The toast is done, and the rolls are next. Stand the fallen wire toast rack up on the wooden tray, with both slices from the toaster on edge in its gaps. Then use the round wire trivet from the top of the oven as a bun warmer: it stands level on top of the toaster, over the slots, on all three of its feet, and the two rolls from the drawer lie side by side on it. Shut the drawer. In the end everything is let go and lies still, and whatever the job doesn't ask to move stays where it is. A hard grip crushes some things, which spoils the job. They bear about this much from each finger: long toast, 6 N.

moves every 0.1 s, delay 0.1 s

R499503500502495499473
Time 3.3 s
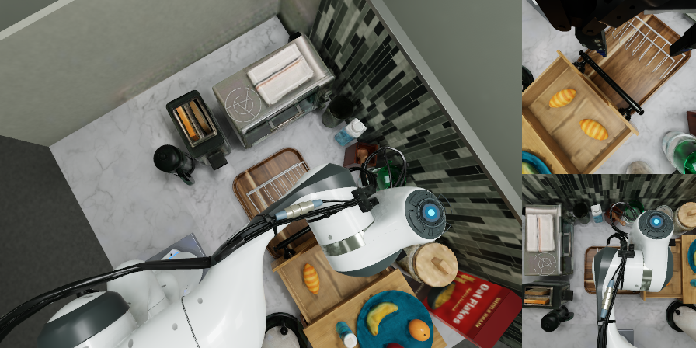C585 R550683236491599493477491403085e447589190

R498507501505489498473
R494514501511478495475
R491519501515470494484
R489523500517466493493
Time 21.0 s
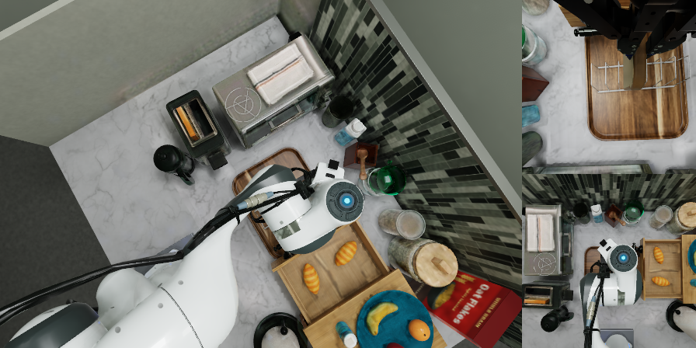C585 R535704248500600498588501548014e441587188

hold
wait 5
R500505501
R500510502500499500500
R499524501
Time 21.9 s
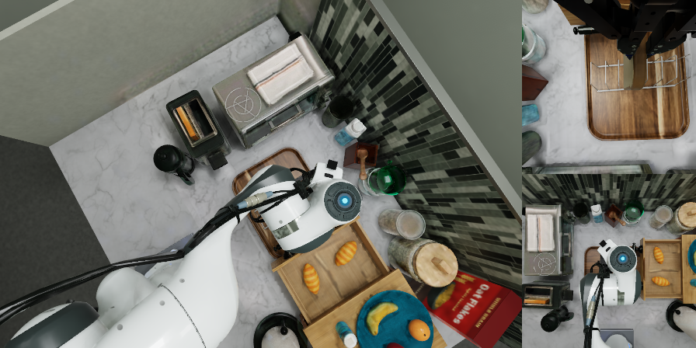C585 R534706248500600499588501548014e441587188

R499533501
R499539500
R500538500
R500533500
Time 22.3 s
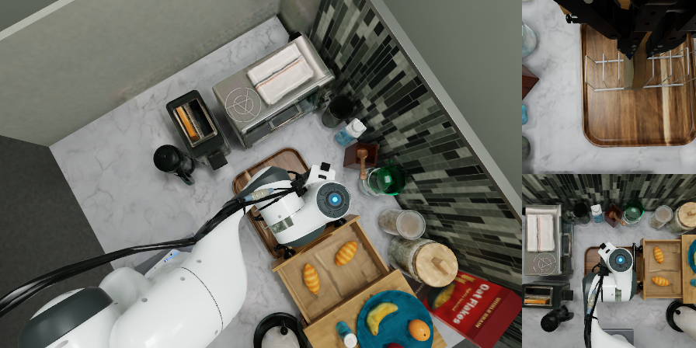C585 R534719248500600498587501548014e445589193

R500529501
R500519501
R500513501
R500507500
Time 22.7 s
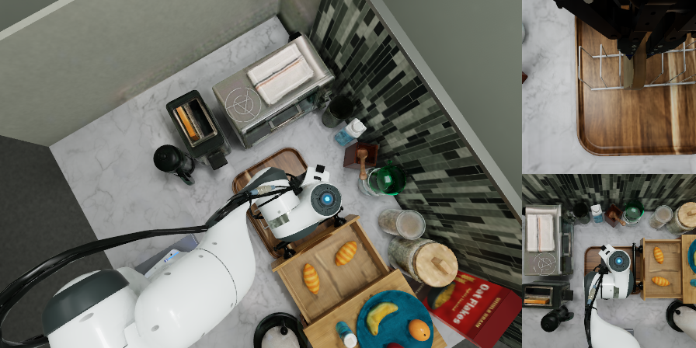C585 R534730248500600498587501549014e449591198

R500505500
R500503500500500500520
R500501500500500500520
R500501500500500500518
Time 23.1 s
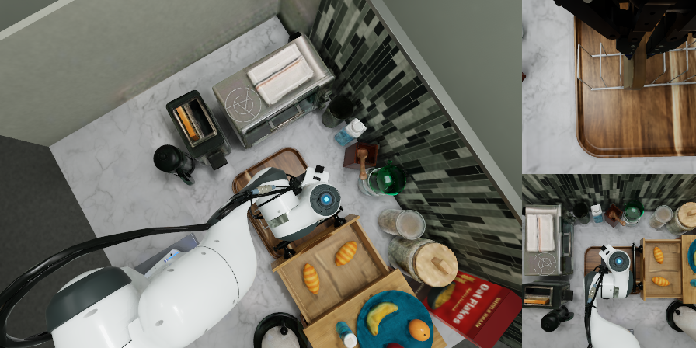C585 R534731248500600498587501549020e449591199

R500501500500500500509
hold
hold
hold
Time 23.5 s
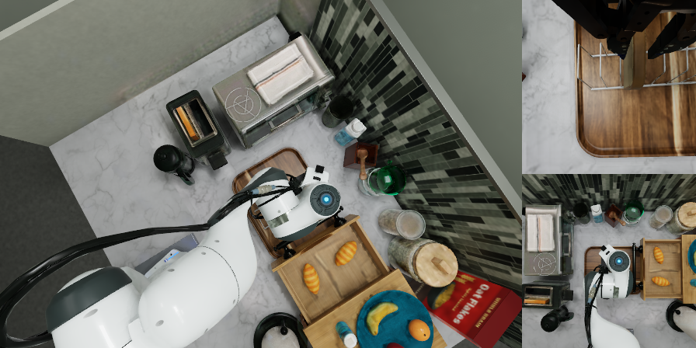C585 R534731248500600499587501548034e449591198

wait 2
R500494500
R500487500
R493474503
R486466505
R469467515
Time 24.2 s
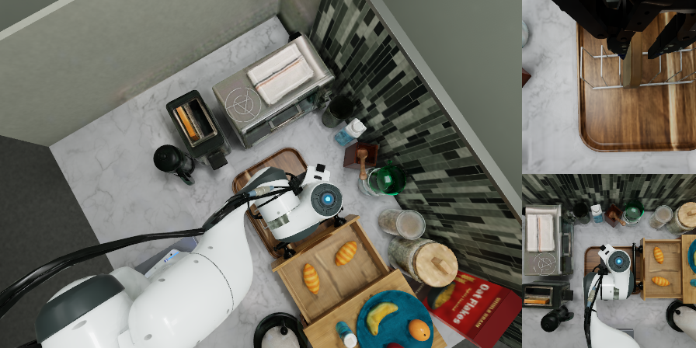C585 R532725249500600499587500549034e446590195

R456474521
R445481527
R443481527
R442481528
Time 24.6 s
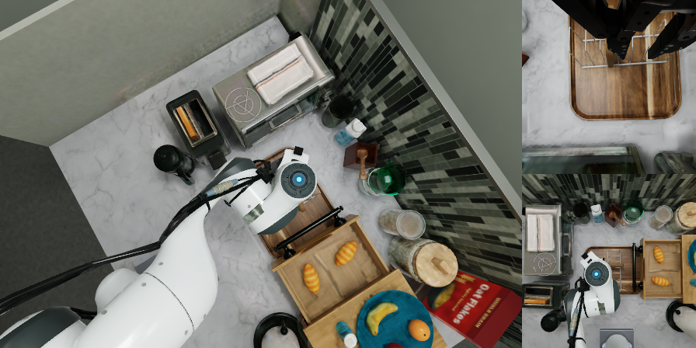C585 R514714260500600499587501549034e436586187

R441481528
R442483529
R443484530499502500500
R443487533
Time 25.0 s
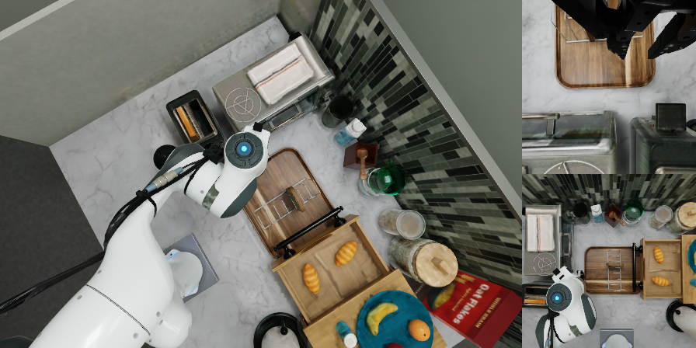C585 R489706273500600499587501548034e428585181

R444490535
R446493537
R447496539
R448500542
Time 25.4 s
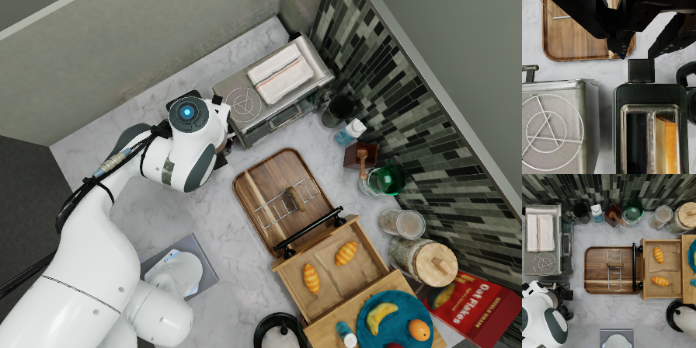C585 R465703288500600499588501548034e426585184

R448501543
R455501538
R461500533
R476500521
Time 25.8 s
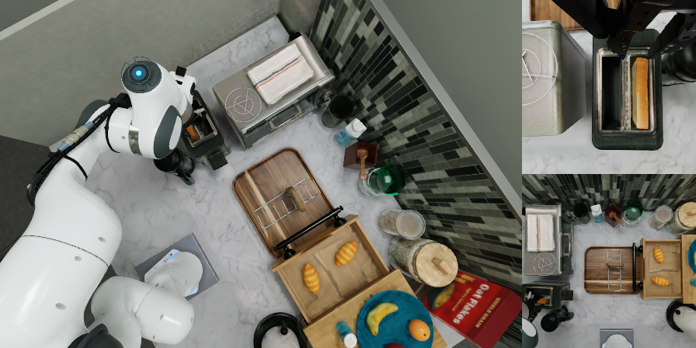C585 R444703305499600499588501548034e426587194

R485500513
R496499504
R499498501
hold
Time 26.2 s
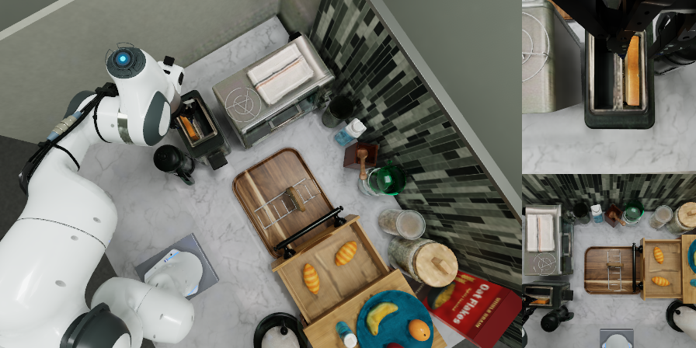C585 R438703310499600498588501548034e427588198

hold
hold
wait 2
R497505505
R493510511
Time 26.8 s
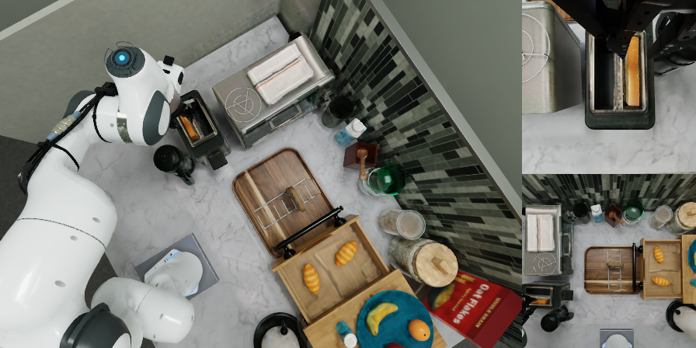C585 R438703310500600498588501547034e427588199

R493518513
R495523511
R499517505
R499511502
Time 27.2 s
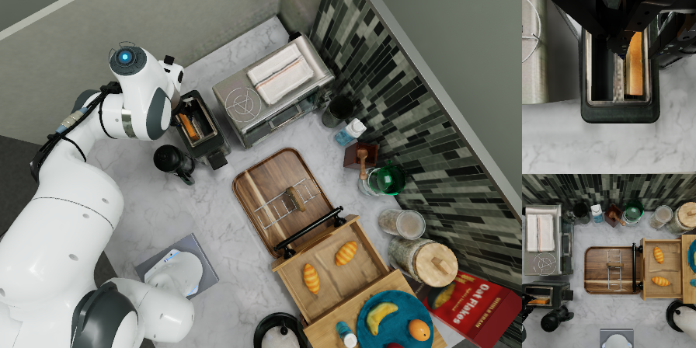C585 R436711314500600498588501547034e428589204

R500503500501500500466
R500501500501500500466
R500500499500500500468
R500500499500500500477
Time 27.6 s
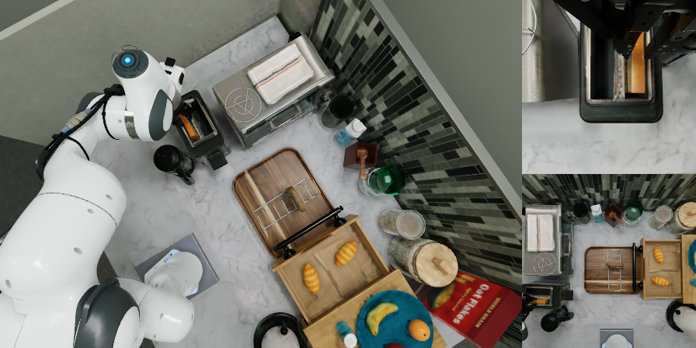C585 R436712315500600498588501547019e428590205

R500500500500500500485
R500500500500500500487
R500500500500500500487
R500500500500500500487
R500492500
R500484500
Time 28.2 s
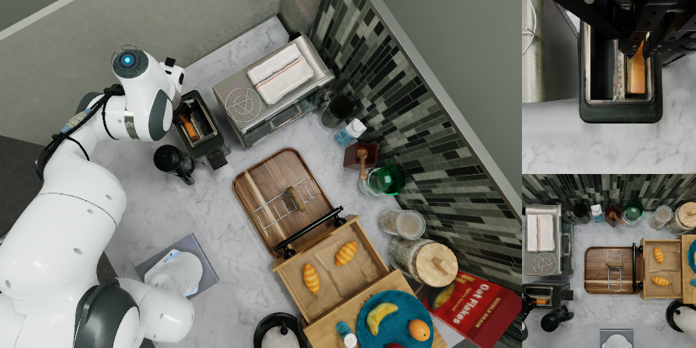C585 R436712315500600498588501547013e428589205

R500463499
R499450499
R499441499
R499443498
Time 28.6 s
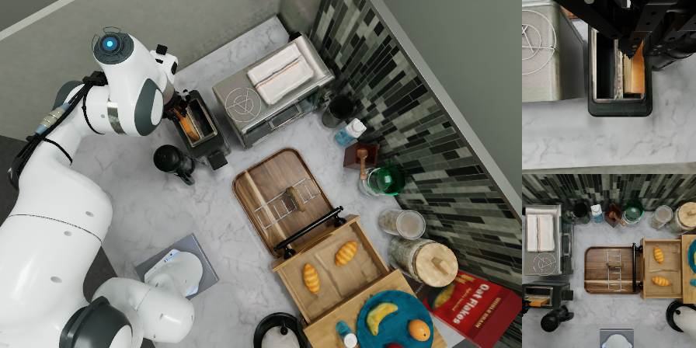C585 R436696315501600499588500547012e427588199

R508458488
R515469476
R528489457
R533499446
